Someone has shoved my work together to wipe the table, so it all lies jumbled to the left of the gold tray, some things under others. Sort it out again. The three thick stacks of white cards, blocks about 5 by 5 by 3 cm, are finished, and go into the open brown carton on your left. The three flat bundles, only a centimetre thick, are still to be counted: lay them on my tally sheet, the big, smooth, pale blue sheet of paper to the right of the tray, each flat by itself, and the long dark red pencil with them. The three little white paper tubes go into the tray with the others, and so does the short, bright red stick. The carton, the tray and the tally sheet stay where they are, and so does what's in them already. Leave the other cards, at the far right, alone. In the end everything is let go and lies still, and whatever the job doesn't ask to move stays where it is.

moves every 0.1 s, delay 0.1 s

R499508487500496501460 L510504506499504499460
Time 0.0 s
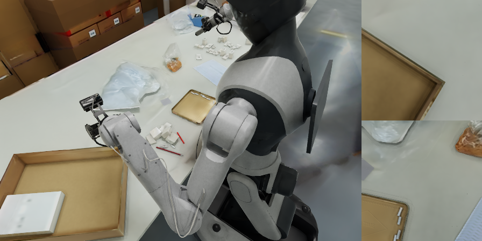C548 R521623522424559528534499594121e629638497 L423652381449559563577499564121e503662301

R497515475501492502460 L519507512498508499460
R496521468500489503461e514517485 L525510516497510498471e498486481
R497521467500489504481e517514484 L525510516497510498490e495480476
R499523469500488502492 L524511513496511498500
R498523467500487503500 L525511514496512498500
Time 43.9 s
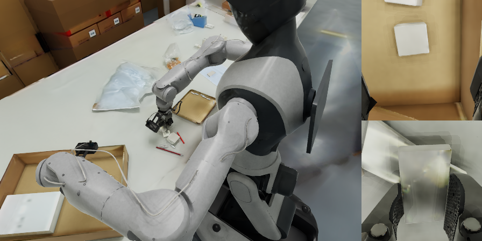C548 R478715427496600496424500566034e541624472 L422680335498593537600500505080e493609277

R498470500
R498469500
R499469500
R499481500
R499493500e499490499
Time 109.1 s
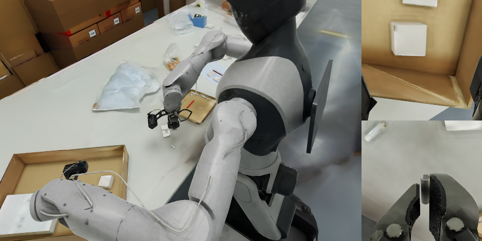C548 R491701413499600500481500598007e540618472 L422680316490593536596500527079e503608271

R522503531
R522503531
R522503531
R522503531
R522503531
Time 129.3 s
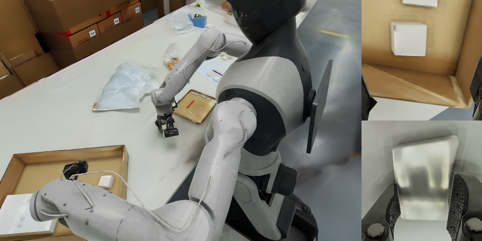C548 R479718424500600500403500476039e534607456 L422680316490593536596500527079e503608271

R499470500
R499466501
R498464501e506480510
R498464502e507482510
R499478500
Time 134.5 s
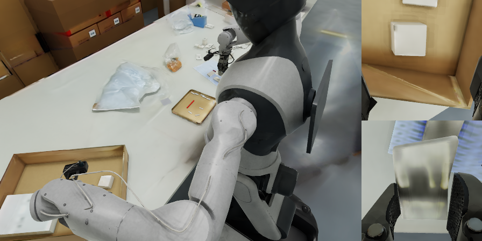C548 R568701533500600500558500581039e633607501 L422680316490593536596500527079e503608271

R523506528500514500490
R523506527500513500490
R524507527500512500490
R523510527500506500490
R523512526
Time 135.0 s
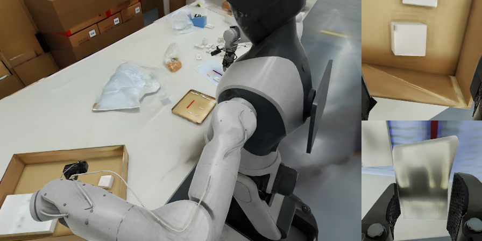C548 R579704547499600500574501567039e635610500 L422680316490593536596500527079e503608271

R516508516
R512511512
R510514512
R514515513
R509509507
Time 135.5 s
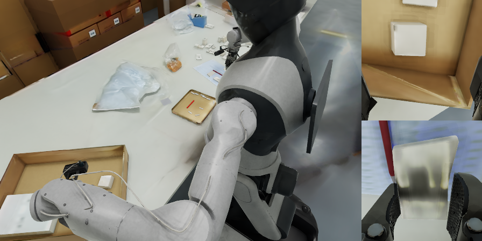C548 R585709555499600500574501567039e631608502 L422680316490593536596500527079e503608271

R505509504
R502510503
R504510503e495504502
R503509503
R502508502
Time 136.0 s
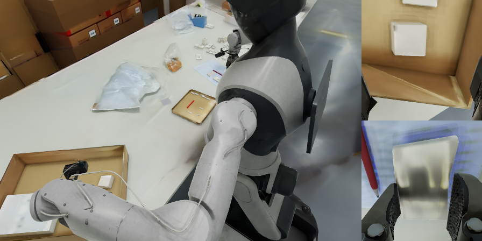C548 R587714557500600500575500567039e628608503 L422680316490593536596500527079e503608271

R503507501
R501506502
R501506503
R501505502
R501502501
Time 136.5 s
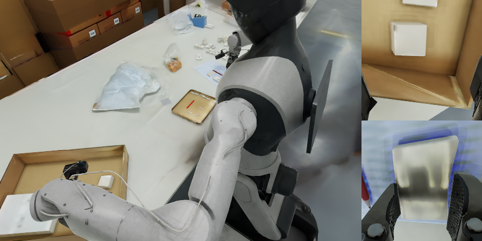C548 R588717557500600500575500567039e626609504 L422680316490593536596500527079e503608271

hold
hold
hold
R499499501500500500532
R499499501500500500532
R499478500500500500527
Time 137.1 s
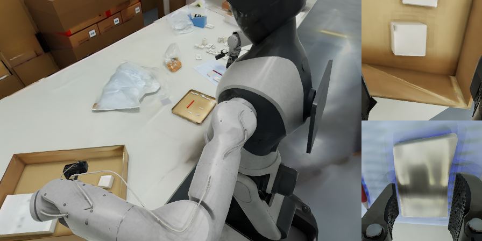C548 R588717558500600500575500567052e627610503 L422680316490593536596500527079e503608271

R500458499500500500508
R494449501506501507500
R491450499511501512500
R484456492512502517500
R480458490513502519500e534548462
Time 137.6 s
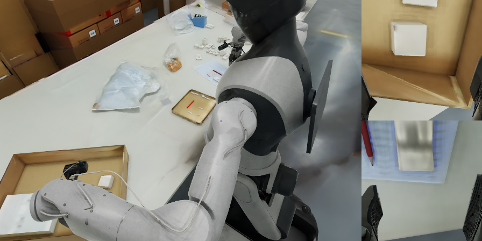C548 R589697557496599510574496567069e643620494 L422680316490593536596500527079e503608271

R484458487513501517500e528526466
R490459484513500513500
R495477489508500507500
R499493495502500502500
R501501499
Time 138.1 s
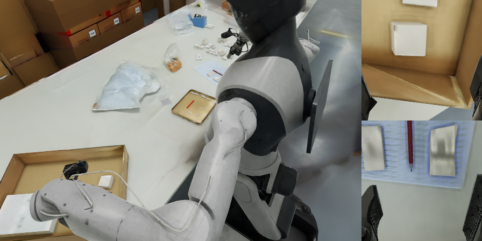C548 R583680552475592529575500567069e654635480 L422680316490593536596500527079e503608271

hold
hold
hold
hold
hold
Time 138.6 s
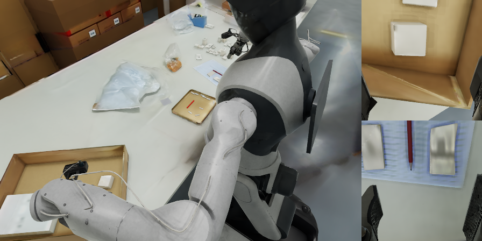C548 R583680552475593528575500567069e654635480 L422680316490593536596500527079e503608271

hold
hold
hold
hold
hold
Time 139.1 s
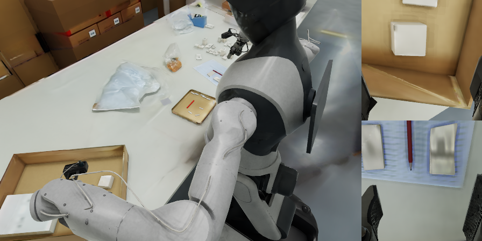C548 R583680552475593528575500567069e654635480 L422680316490593536596500527079e503608271

hold
hold
hold
hold
hold
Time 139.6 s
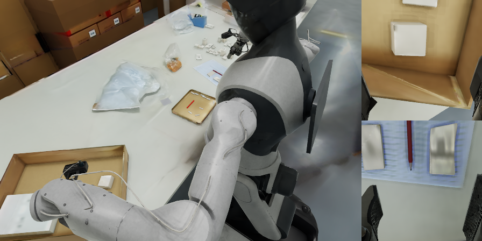C548 R583680552475593528575500567069e654635480 L422680316490593536596500527079e503608271

done
